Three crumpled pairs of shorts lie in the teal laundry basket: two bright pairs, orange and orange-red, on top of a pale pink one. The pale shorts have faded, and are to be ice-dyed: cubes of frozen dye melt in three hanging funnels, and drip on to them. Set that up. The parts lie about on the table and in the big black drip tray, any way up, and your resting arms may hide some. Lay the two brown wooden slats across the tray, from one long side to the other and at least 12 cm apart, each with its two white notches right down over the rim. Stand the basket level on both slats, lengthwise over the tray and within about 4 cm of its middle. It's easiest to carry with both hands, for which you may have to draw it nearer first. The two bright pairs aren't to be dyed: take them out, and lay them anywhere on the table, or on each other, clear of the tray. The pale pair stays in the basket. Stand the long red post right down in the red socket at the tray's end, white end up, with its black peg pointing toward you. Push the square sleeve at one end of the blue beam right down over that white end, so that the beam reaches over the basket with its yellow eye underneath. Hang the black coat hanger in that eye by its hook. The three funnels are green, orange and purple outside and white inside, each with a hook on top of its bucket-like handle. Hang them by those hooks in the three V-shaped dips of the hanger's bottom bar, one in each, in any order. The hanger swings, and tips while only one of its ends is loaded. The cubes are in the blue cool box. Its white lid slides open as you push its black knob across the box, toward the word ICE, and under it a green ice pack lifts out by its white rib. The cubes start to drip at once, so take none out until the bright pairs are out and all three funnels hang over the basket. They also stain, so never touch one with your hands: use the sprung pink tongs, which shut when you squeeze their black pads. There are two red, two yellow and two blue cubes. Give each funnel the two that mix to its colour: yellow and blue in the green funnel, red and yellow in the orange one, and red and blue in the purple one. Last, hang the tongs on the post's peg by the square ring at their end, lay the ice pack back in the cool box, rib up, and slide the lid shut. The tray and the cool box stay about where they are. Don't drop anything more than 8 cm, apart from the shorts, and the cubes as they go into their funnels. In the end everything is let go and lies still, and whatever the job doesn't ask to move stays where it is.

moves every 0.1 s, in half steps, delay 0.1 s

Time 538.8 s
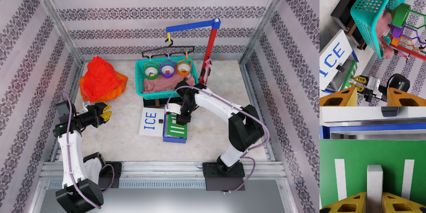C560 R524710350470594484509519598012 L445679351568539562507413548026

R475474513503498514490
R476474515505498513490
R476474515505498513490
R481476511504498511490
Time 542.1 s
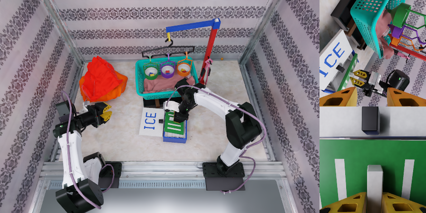C560 R520712355462592487507517598012 L445679351568539562507413548026

R525538510504502488490
R525542510508504487490
R525542510508504487490
R523540511511504483490
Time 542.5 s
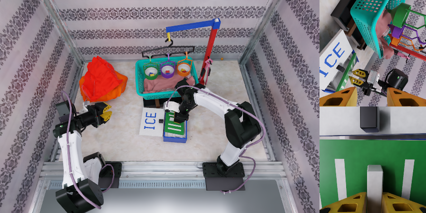C560 R521715355463592487508517598012 L445679351568539562507413548026

R521540512514504480490
R521538512514504480490
R522538513515504478490
R520536514517504477490
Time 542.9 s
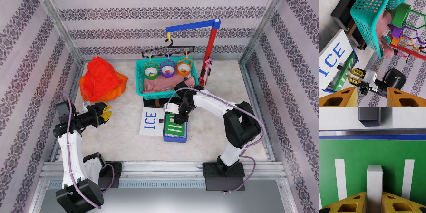C560 R521717355467594489507514599012 L445679351568539562507413548026

R519538512519506476490
R519540512520506474490
R520542510520508474490
R521542505520508472490
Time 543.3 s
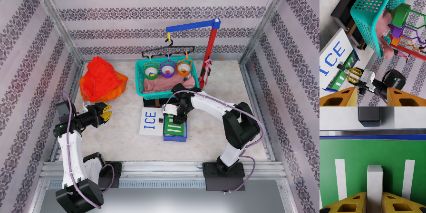C560 R520718356471596496507506600012 L445679351568539562507413548026

R500500500500500500490
R500500500500500500490
hold
R504502499
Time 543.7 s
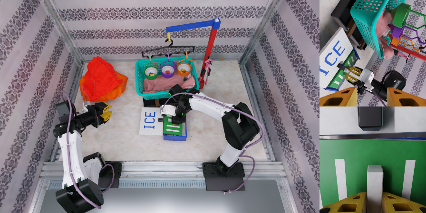C560 R519718356472596498507504600012 L445679351568539562507413548026

R506502498
R506490498
R506478498
R508468493494500500490
R512464485488502502490
R517464477482502504490
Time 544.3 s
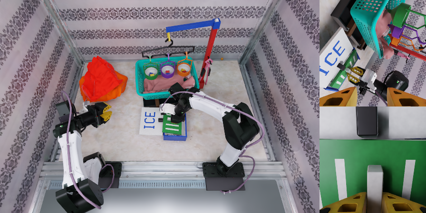C560 R517715357470595498507505600012 L445679351568539562507413548026

R522464471479502505490
R523462469479500505490
R520460465479500505490
R516468469484498503490
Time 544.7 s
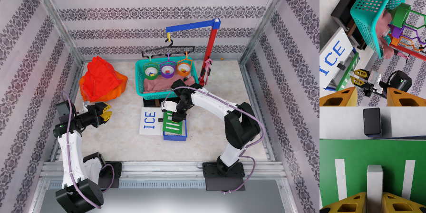C560 R518711355466594491509513599012 L445679351568539562507413548026

R516478473490496501490
R515484478494496500490
R515486482
R514486486
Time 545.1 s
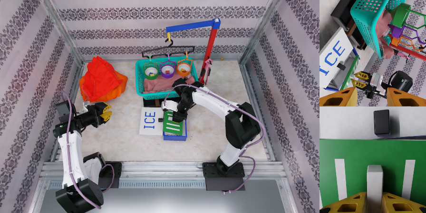C560 R519710354465593486509518598012 L445679351568539562507413548026

R514486486
R513486489
R508488493
R504490494
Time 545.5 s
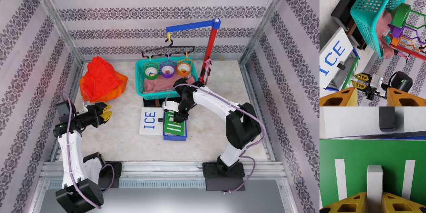C560 R520708352465593485508519598012 L445679351568539562507413548026

R501496497
hold
hold
hold
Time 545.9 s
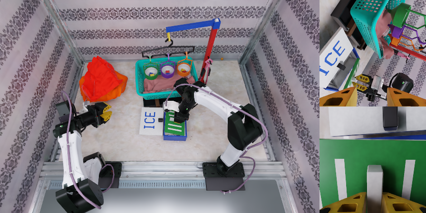C560 R520708352465593485508519598012 L445679351568539562507413548026

R503506503501494496490
R506508506499486492490
R504510511500488494490
R500516517500492494490
R500530517497496492490
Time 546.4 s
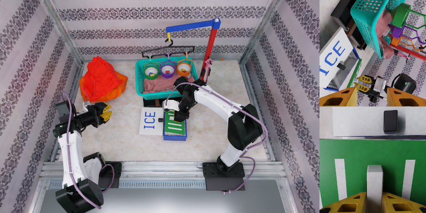C560 R520705353465592486503516599012 L445679351568539562507413548026

R498534518495498493490
R497530520497500492490
R498532518498500494490
R499536515
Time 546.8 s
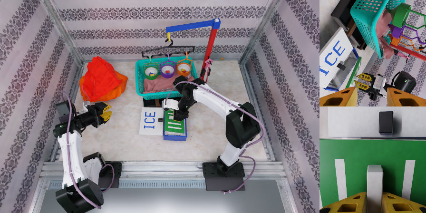C560 R519706354465593485502517599012 L445679351568539562507413548026

R500538513498500494490
R500544511498500494490
R500548511498500494490
R501548508498500494490
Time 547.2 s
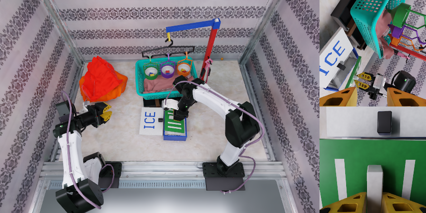C560 R519707355465593485502517599012 L445679351568539562507413548026

R505552502495498493490
R510554499492498490490
R513554495492496490490
R513552495492496490490
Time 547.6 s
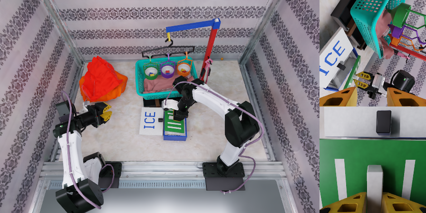C560 R519708355466593484501517599012 L445679351568539562507413548026

R517550500492498490490
R517546507493500492490
R516546509495500491490
R514544510495500491490
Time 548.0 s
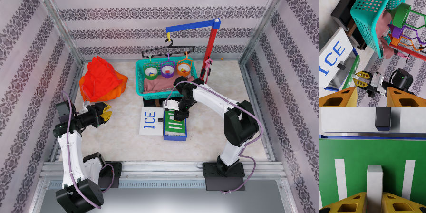C560 R521709356466593484500517598012 L445679351568539562507413548026

R511544513497500492490
R512544517499502492490
R512542521501504491490
R509540518501504491490
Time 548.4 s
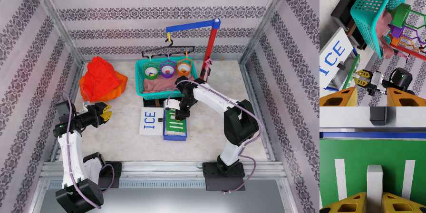C560 R522710357466593484501518598012 L445679351568539562507413548026

R509546518500504489490
R510552518502504489490
R510552516502504487490
R511556513502504487490
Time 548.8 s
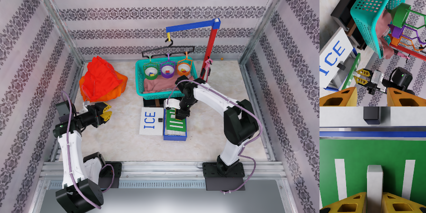C560 R522711358466593486501516599012 L445679351568539562507413548026

R512560511501506485490
R512560509500506483490
R510562509504506482490
R508560510507506478490
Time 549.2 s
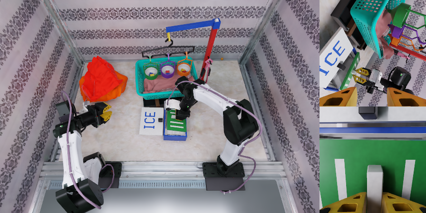C560 R523713358468594487502515599012 L445679351568539562507413548026

R508562510511506477490
R508562510513506476490
R508564510515506476490
R506564511515506478490
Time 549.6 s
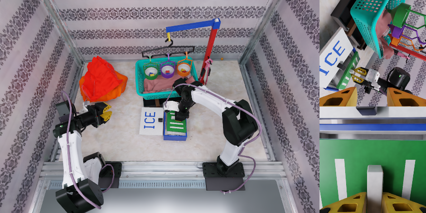C560 R523715358475596491502509600012 L445679351568539562507413548026

R506564511515506478490
R506564511513508478490
R506562504510506481490
R504560501507504483490
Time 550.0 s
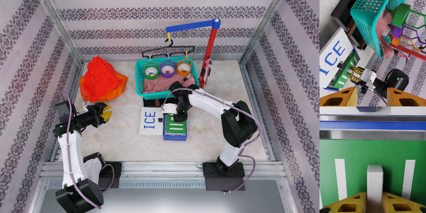C560 R522717357482598498502503600012 L445679351568539562507413548026

R504558494504502486490
R504556492500502487490
R504556492499502490490
R504554492499502490490
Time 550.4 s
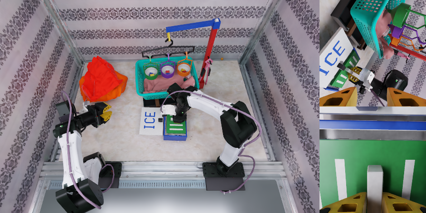C560 R522717357484599500502501600012 L445679351568539562507413548026

R504554492499502490490
R504554492499502490490
R504554492499502490490
R504554492499502490490
R504554492499502490490
R504554492499502490490
R506540494497502491490
R506528494497500492490
R504514494498500494490
R505500496
R502488499497500499490
R502476499496500501490
R497468497490502508490
R496466495485502512490
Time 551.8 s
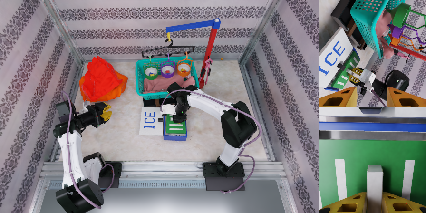C560 R522715357483599498502503600012 L445679351568539562507413548026

R497468491480502516490
R495470485476502517490
R493476481476502517490
R491480480476500515490
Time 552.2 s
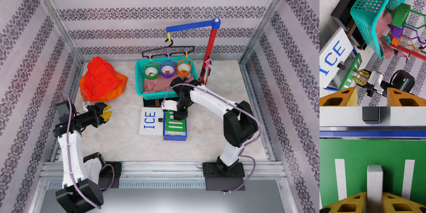C560 R521709357473596489504512599012 L445679351568539562507413548026

R492490484482500509490
R496500489487498505490
R499508492491498499490
R500512494493500498490
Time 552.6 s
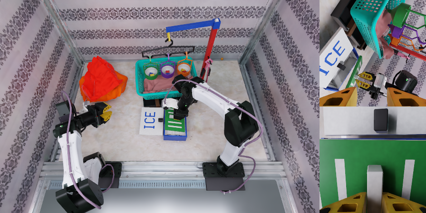C560 R520706355468594485503517598012 L445679351568539562507413548026

R501512497495500498490
R499512498
R499512498
R500514500
R497516503498500501490
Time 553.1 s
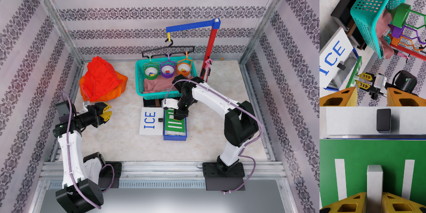C560 R520706355468593484502518598012 L445679351568539562507413548026

R496518508501500504490
R493516511505502507490
R495520510505502507490
R498526507504500505490
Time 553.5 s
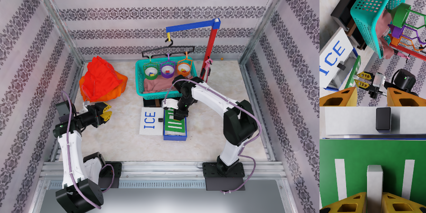C560 R520707355468593483503519598012 L445679351568539562507413548026

R498526505
R498526505
R498528505
R498528505
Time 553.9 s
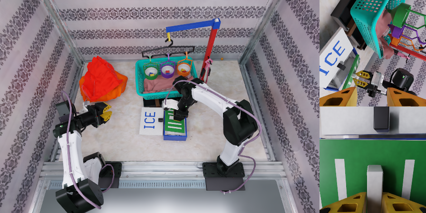C560 R520710355467593483503519598012 L445679351568539562507413548026

R501528502
R503530497500498500490
R506530494
R505526496500496500490
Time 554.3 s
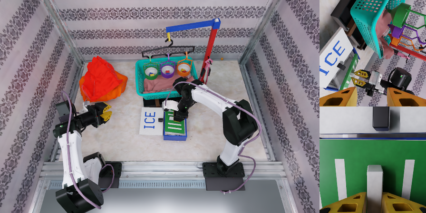C560 R520711355467593483502519598012 L445679351568539562507413548026

R509524501
R511522507500498500490
R511520507
R510520509
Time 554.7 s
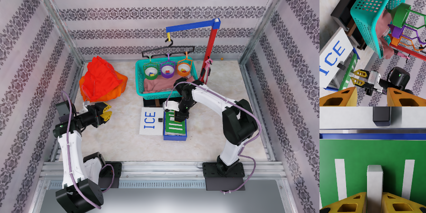C560 R521713355467593482501519598012 L445679351568539562507413548026

R506518511504500499490
R507518514
R506516517506500500490
R507520521508502499490
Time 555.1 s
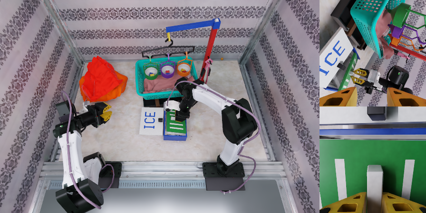C560 R522713356467593482502520598012 L445679351568539562507413548026

R506522523509504497490
R507524521509504495490
R509530518508506493490
R510536518509506490490
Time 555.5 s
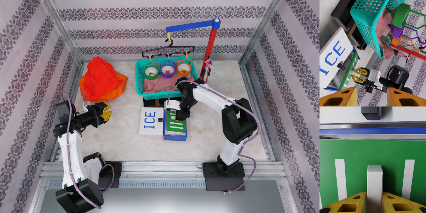C560 R523714357467593483502519598012 L445679351568539562507413548026

R510538518511506490490
R510544518514506485490
R512544517517506481490
R513540519515506482490
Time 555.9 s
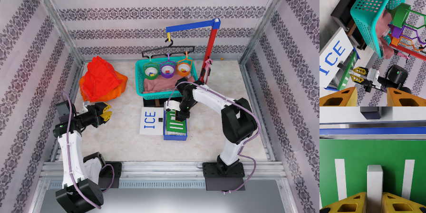C560 R522716357468593484502517598012 L445679351568539562507413548026

R513538519519506481490
R511536519518506479490
R510538518522508477490
R510536518524508477490
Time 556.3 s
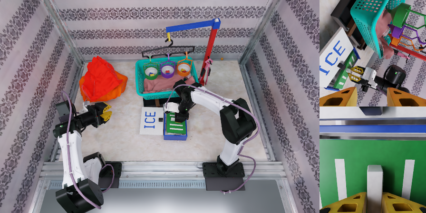C560 R522718357473595488501513599012 L445679351568539562507413548026

R510538518524510477490
R510532518524510477490
R508528512520508480490
R509526507515506484490
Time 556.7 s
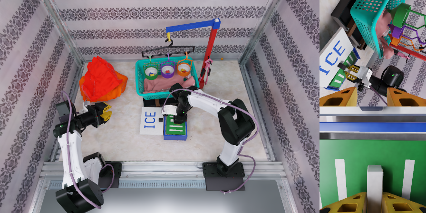C560 R522721357480598493502507600012 L445679351568539562507413548026

R507524502512504487490
R506522498511502490490
R506520500509502490490
R507516502510504492490
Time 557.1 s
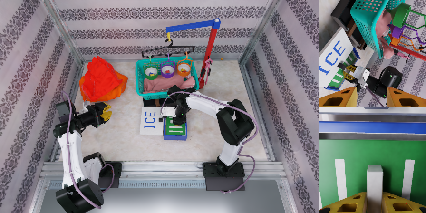C560 R522723356483598496501505600012 L445679351568539562507413548026

R508514506508504493490
R508514504508504493490
R508512506508504493490
R508512506508504493490
R508510506506504494490
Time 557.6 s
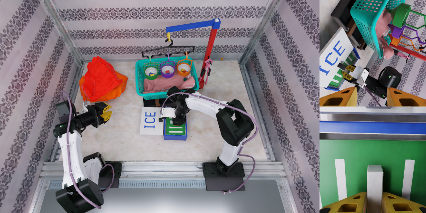C560 R522723356484599497501504600012 L445679351568539562507413548026

R508508504505504496490
R507506502
R508504499
R508504497
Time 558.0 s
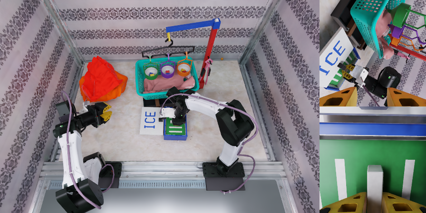C560 R522724357485599499502501600012 L445679351568539562507413548026

R508504497
R508504497
R508504497
R508502499499500498520
R506502500499500498520
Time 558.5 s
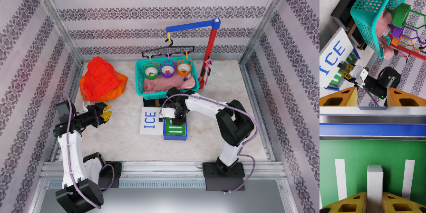C560 R522724357485599500502501600014 L445679351568539562507413548026

R504500501499500498516
R499496503
R510482492497496497500
R519466483492496494500
R521446482492494494500
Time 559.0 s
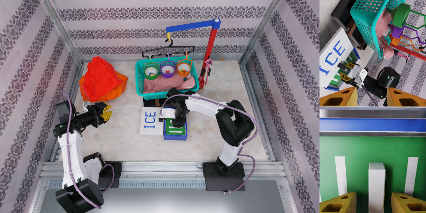C560 R523725356486599499503501600031 L445679351568539562507413548026

R522424484492496494500
R506408498498500505500
R494402506502502512500
R490422508500506511470
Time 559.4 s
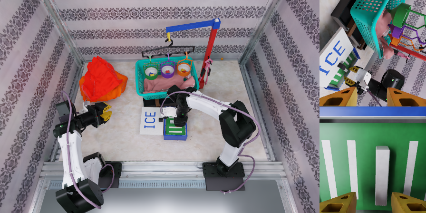C560 R525718355489599497503503600031 L445679351568539562507413548026

R487440505497510510470
R463444498494510508489
R439442496496506508500
R443452495496504508500
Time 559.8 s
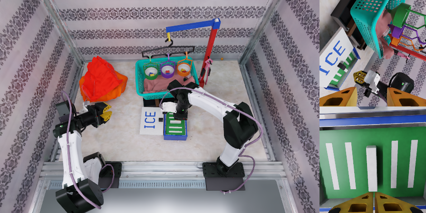C560 R521709358486599501509500600000 L445679351568539562507413548026

R433464492494500508500
R434474494491498505500
R420468501494496508500
R406466499498494511500
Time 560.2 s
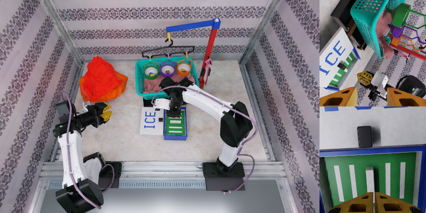C560 R511704359483599503508499600000 L445679351568539562507413548026

R406470493498494511500
R407476490497494510500
R435484489494496506500
R447502487493498505500
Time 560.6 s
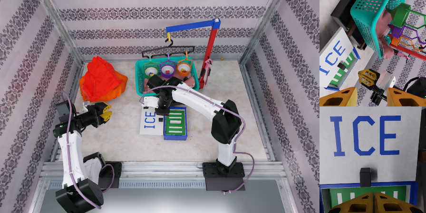C560 R498700359479598505505496600000 L445679351568539562507413548026

R455512486493498505500
R451518488494496506500
R448514491496496508500
R457514498497496510500
